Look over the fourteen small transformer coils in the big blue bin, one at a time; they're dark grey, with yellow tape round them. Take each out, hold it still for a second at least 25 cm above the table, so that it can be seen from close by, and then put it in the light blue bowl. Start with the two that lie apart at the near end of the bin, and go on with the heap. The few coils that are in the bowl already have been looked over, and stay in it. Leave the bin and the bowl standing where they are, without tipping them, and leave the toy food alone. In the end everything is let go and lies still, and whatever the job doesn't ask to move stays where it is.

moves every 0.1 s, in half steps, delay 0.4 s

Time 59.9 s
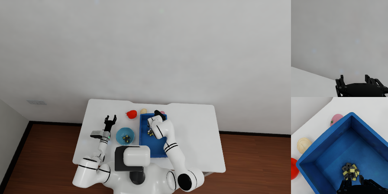C558 R518836380501598520574513434026e522712332 L434819405514506599592464489062e422767297

hold
R510514508502500499500
R521526520503498498500
R518538516
R508542509
R503540501
R502528499
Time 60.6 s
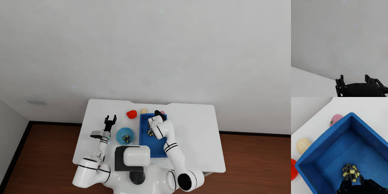C558 R519837382501598521575513435026e523714332 L434819405514506599592464489062e422767297

R503522501
R502520503
R503518501
R502516499
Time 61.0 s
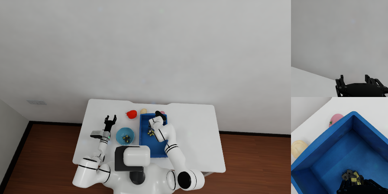C558 R521845384502598522575513435026e526723331 L434819405514506599592464489062e422767297

R503510501
R497508495
R494506492
R495506493
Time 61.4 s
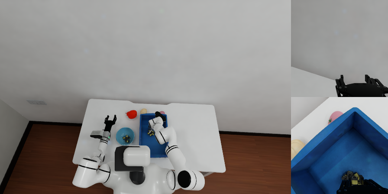C558 R521848385502598522575513435026e528729330 L434819405514506599592464489062e422767297

R498500501500500500474
R498500501500500500474
R500502500500500500486
R502500499500500500487
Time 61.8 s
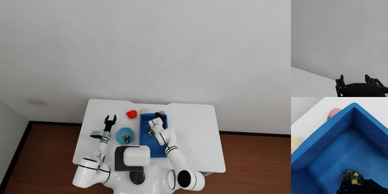C558 R520850384502598521575513435026e528731329 L434819405514506599592464489062e422767297

R503500501502500499486e506494505
hold
hold
hold
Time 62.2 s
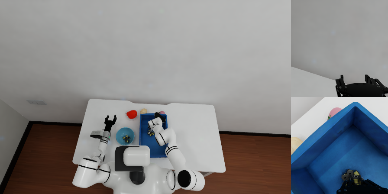C558 R520850384502598521575513435014e528731329 L434819405514506599592464489062e422767297

hold
R498488497
R498476497
R496452501500496500490
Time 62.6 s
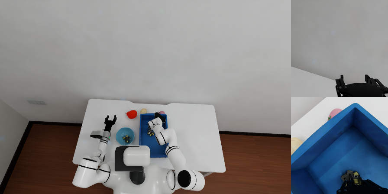C558 R520850384502598522575513435014e528730330 L434819405514506599592464489062e422767297

R492432506501494502490
R486410505500480500490
R481398501499466498490
R478390503500464500490
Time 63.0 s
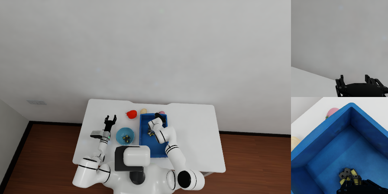C558 R520847382502598520575512435014e527725331 L434819405514506599592464489062e422767297

R476390500500464500490
R472390498497462499490
R468392495497462499490
R465392495497462499490
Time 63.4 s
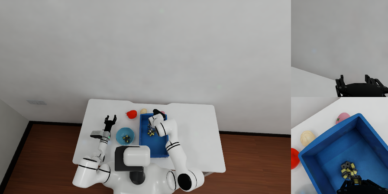C558 R518828379499598518587509452014e527704333 L434819405514506599592464489062e422767297

R463394492497462499490
R465410495497462499490
R471426496499462498490
R476442497499464498490
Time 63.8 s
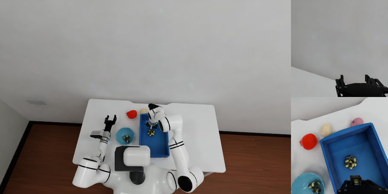C558 R513810377496599514596507474014e529689332 L434819405514506599592464489062e422767297

R477450499497466499490
R487470502499482498490
R496488505
R499496503
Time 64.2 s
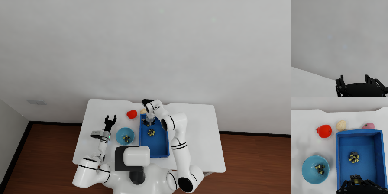C558 R507794374494599509600506501014e532679329 L434819405514506599592464489062e422767297

R498498504
hold
hold
R496498501
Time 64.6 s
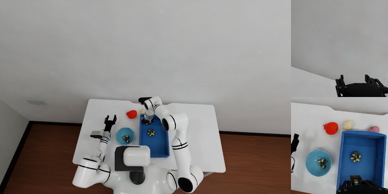C558 R506789374493600506599506511014e532678328 L434819405514506599592464489062e422767297

hold
hold
hold
hold
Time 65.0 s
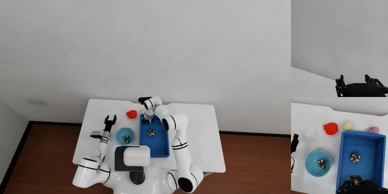C558 R506789374494600507599505512014e532678328 L434819405514506599592464489062e422767297

hold
hold
hold
hold
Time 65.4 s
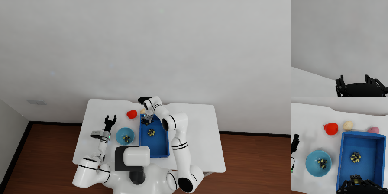C558 R505789374494600507599505512014e532678328 L434819405514506599592464489062e422767297

hold
hold
hold
hold
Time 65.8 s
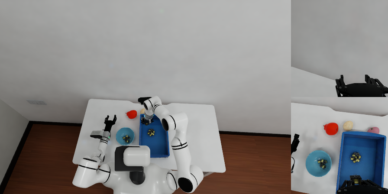C558 R505789374494600507599505512014e532678328 L434819405514506599592464489062e422767297

hold
hold
R488512496505490504490
R474526491510482508490
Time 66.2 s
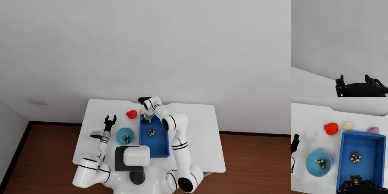C558 R505789374494600507599505512014e532678328 L434819405514506599592464489062e422767297

R462536487511480509490
R453544488511478509490
R465536488506484505490
R470540484503488505490
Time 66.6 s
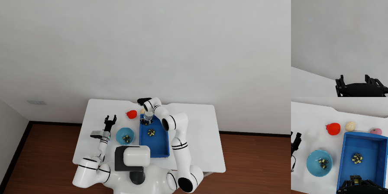C558 R503791374492599509598507517014e532678328 L434819405514506599592464489062e422767297

R460548488506486505490
R455556480506484505490
R473536485504490502490
R474538486504490502490
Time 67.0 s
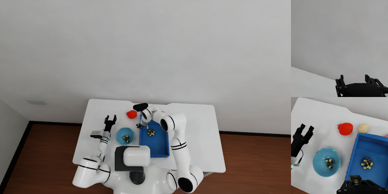C558 R495798372484598515595511531014e530680328 L434819405514506599592464489062e422767297

R463546492506486505490
R457558483506484505490
R477538487504490502490
R477540487504490502490
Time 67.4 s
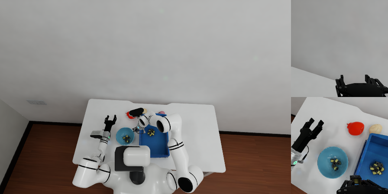C558 R487807369480596517591512540014e526685329 L434819405514506599592464489062e422767297

R466550492506486505490
R461562485506484505490
R478540489503492505490
R479540490503490505490
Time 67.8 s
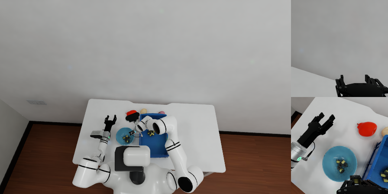C558 R479816368474594520586513549014e522694330 L434819405514506599592464489062e422767297

R469552494508486504490
R464566486506486505490
R481544486502490503490
R484538491503490505490
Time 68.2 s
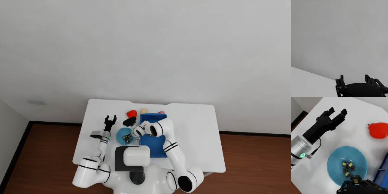C558 R473824366469593521581514557014e520702330 L434819405514506599592464489062e422767297

R480540499508486504490
R483544492506486505490
R491526494502492503490
R497520499
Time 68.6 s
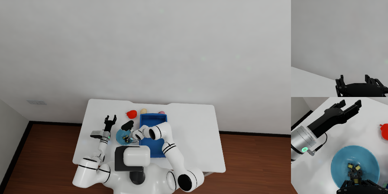C558 R467834365464590522575514565014e519712330 L434819405514506599592464489062e422767297

R496522501
R497524495
R497522495
R499514498
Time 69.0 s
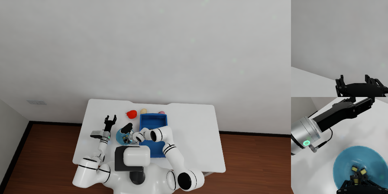C558 R463840365459588523569513571014e521722329 L434819405514506599592464489062e422767297

R501512497
R499514498
R499516498
R501516497
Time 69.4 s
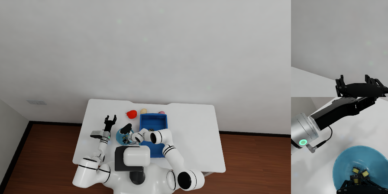C558 R462843365459588523569513571014e521726328 L434819405514506599592464489062e422767297

R501510497500500500514
R503506498500500500507
R504502499
hold
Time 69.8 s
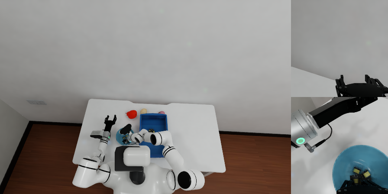C558 R461846365459588523569513571014e521729327 L434819405514506599592464489062e422767297

hold
R502500503
R502500503
hold
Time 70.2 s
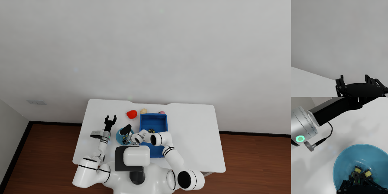C558 R461847364459588523569514571021e521730327 L434819405514506599592464489062e422767297

hold
hold
R506484498
R512466497
